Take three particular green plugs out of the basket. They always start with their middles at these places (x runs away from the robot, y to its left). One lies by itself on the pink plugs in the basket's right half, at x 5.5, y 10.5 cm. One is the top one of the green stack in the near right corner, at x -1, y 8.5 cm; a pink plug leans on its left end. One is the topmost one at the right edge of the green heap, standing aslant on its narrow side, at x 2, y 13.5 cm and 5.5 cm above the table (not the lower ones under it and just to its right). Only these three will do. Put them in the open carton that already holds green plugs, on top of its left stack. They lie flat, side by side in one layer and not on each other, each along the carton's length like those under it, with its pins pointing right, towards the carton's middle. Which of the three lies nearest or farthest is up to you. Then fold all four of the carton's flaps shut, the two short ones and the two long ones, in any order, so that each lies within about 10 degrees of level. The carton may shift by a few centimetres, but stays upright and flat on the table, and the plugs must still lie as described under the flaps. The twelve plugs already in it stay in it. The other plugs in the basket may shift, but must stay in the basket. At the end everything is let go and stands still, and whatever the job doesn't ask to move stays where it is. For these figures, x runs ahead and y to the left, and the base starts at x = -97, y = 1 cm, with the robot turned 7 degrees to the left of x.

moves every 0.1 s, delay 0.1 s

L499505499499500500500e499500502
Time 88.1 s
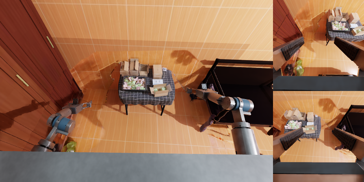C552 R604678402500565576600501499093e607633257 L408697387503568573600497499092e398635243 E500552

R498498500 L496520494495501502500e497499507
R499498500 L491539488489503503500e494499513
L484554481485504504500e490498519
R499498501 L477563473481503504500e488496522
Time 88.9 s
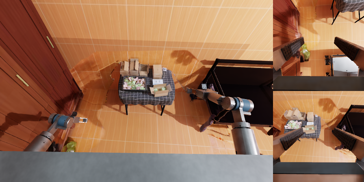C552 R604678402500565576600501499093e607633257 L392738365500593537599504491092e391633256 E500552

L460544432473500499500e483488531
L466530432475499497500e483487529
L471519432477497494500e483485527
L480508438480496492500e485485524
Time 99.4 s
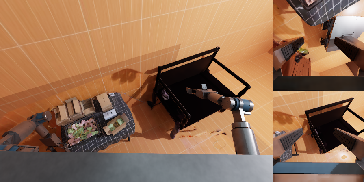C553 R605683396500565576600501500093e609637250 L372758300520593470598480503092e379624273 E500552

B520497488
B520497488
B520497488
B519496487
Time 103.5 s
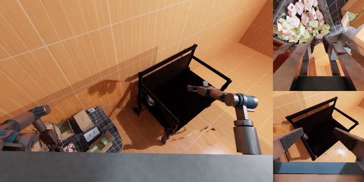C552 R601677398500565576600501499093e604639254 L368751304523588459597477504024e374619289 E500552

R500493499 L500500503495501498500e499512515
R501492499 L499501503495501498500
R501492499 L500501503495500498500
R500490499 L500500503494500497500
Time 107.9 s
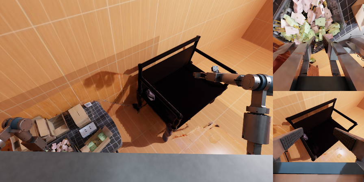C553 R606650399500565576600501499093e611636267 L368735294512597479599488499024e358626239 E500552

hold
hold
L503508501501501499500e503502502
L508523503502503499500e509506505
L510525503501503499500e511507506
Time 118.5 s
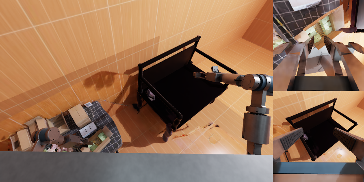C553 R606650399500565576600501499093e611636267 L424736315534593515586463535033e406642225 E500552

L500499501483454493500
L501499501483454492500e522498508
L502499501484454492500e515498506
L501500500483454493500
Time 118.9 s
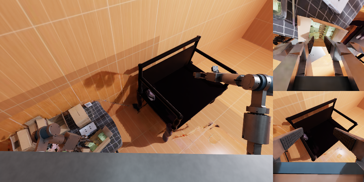C553 R606650399500565576600501499093e611636267 L424736315534593515534473590033e421642229 E500552

L501500500483454492500
L502499502491475496500e509498506
L502499501498495499500e494501498
hold
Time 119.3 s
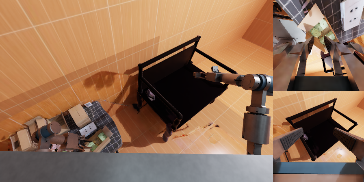C553 R606650399500565576600501499093e611636267 L425736314534593515485490598033e429641233 E500552

hold
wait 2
L497500498499499501500e499500499
L488502492497496503500e495500494
L477504485495492506500e491501489
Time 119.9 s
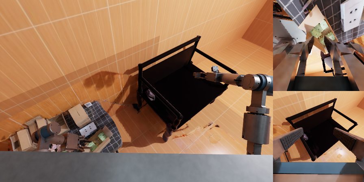C553 R606650399500565576600501499093e611636267 L424736314533593514483491598033e427641231 E500552

L468505479493489509500e488501484
L463504475493487510500e485500481
L460502474493486511500e483499478
L460500473494485512500e482498477
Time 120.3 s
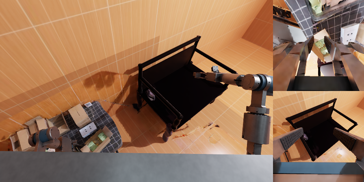C553 R606650399500565576600501499093e611636267 L410738305519598510466497594033e422641224 E500552

L463498476496485512500e484497477
L467497478497486510500e485497479
L473495482498488508500e486497483
L481495487499492507500e489497487
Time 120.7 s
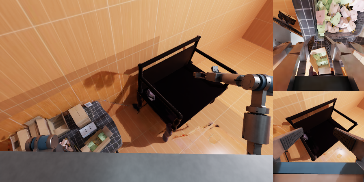C553 R606650399500565576600501499093e611636267 L395737296501600506446495584033e415640216 E500552

L489497493500496504500e494498492
L496499497e498499497
hold
hold
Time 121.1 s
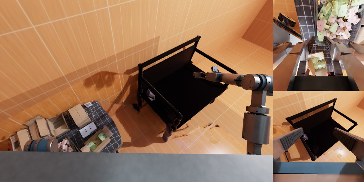C553 R606650399500565576600501499093e611636267 L391736293496600506442493581033e413639213 E500552

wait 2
L501507504e497501505
L503520510500502500500e493503510
L503522511e492503511
L501510506e495502507
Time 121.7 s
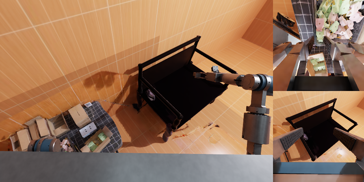C553 R606650399500565576600501499093e611636267 L392741295496600506443492582033e411640214 E500552

hold
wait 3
L501501501
L501503501
L501503502
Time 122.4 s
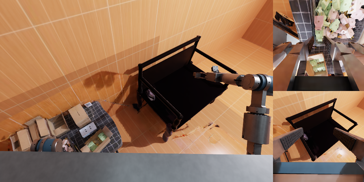C553 R606650399500565576600501499093e611636267 L392743296496600506443492582033e410640215 E500552

L501502502e489500502
L501502502e487500501
L500503502500500500500
L500503501
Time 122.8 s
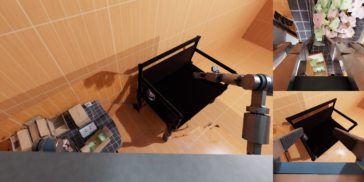C553 R606650399500565576600501499093e611636267 L393744297496600506443492582033e408640216 E500552

L500502501
L500502501500499500496
L500503501
L500503501e491500501
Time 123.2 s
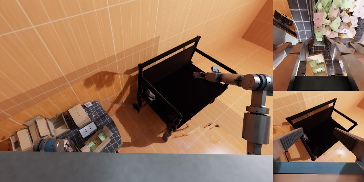C553 R606650399500565576600501499093e611636267 L393745298496600506442493581032e407641216 E500552

L500502500e490500501
L499502500
L500502500
L500502500
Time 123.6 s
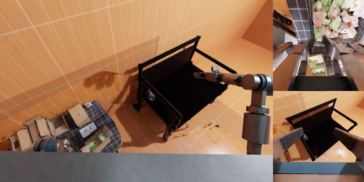C553 R606650399500565576600501499093e611636267 L393746298496600506442492581031e405641217 E500552

L500502500
L500502500
hold
hold
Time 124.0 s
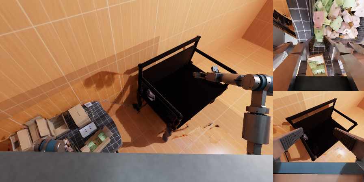C553 R606650399500565576600501499093e611636267 L393747298496600506442492581031e405641217 E500552

hold
hold
L500500500500500500470
L500500500500500500470
L500500500500500500480
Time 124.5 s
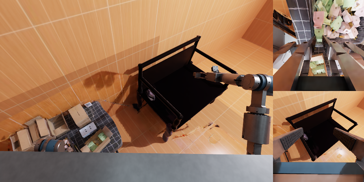C553 R606650399500565576600501499093e611636267 L393747298496600506442492581021e405641217 E500552

L500500500500500500480
L500500500500500500480
L504496504
L508493509
L509490510
L508488510
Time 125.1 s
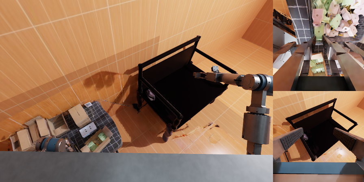C553 R606650399500565576600501499093e611636267 L394746300496600506442492581021e406641218 E500552

L505481506
L503475504e495500502
L501471501e494500500
L500468500
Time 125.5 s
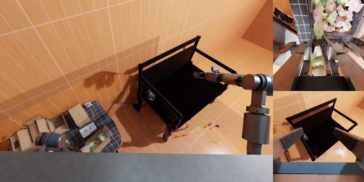C553 R606650399500565576600501499093e611636267 L397737303496600507442492581021e407642220 E500552

L504475502500500508490
L508483504500500515490
L505492503497523511490
L502498501493545505490e455499506
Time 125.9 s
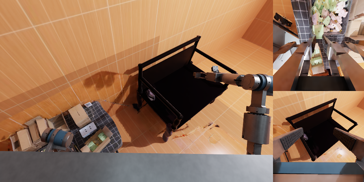C553 R606650399500565576600501499093e611636267 L399728304484599507449486585021e408642221 E500552

L498500499491550504490e443496508
L498500499491551504490
L498499500491551503490
L498499500491551503490
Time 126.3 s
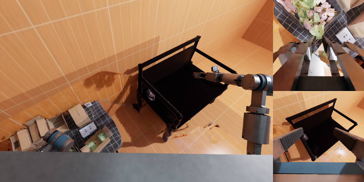C552 R602647398501565576600501498093e606633265 L395725304483598506523498597021e383637226 E500552

L499499500492551503490
L498499500492551504490
L498500501491551504490
L498500501491551504490
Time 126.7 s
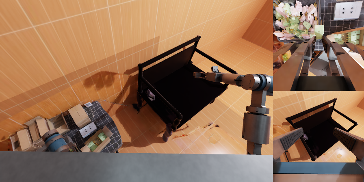C552 R602647398501565576600501498093e606633265 L395724304484598507585511551021e364630236 E500552

L498499501492550503490
L498499501491550503490
L499499501495527502490
L499499502500505501490
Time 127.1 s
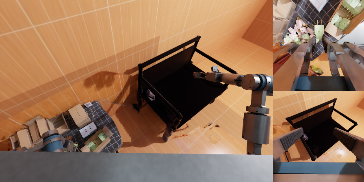C552 R602647397501565576600501498093e606633265 L395724304484598506597517481021e352623248 E500552

hold
hold
hold
hold
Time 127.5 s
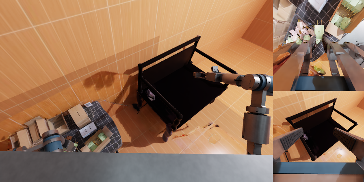C552 R602647398501565576600501498093e606633265 L395724305483598507596518478021e352622249 E500552

L501500501e501501499
L506500504500503499490e506505497
L512501508501507499490e512509494
L516502511501509499490e518513493
L519502512501510499490e524516491
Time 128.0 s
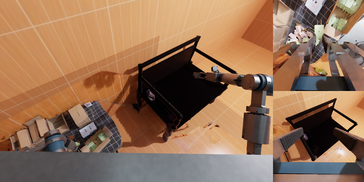C552 R602647398501565576600501498093e606633265 L399725307485598509594517471021e355625248 E500552

L521502513501511499490e529518488
L521502512501512499490e532519487
L520502511500512500490e534517487
L518502508499512500490e536516488
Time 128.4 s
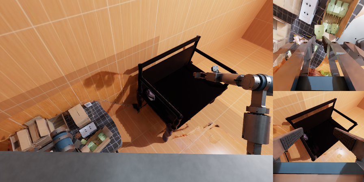C552 R602647398501565576600501498093e606633265 L407725312488598513587517454021e367632242 E500552

L517502506499512500490e535514487
L514502502499510501490e533511488
L512502499498509501490e531509489
L510503498498508501490e525506491
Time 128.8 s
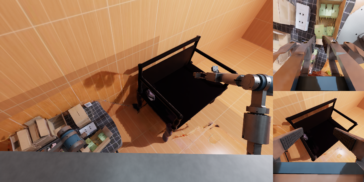C552 R602647397501565576600501498093e606633265 L413726314489598513578517439021e380638237 E500552

L507502498499505500490e519504493
L504501499e511502496
L502500499e505501499
hold
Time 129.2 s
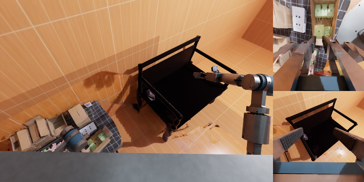C552 R602647397501565576600501498093e606633265 L416727313489599512574516434021e387639235 E500552

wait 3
L499509502499501501490e501500503
L498530504e501500505
L496543505500501500490e501500504
L496534503e500500502
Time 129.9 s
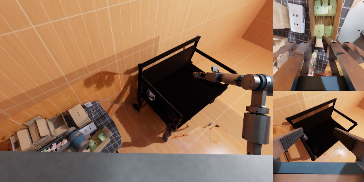C552 R602647397501565576600501498093e606633265 L415736314488599512573517433021e388639236 E500552

L498515501e500500501
L500502501
hold
hold
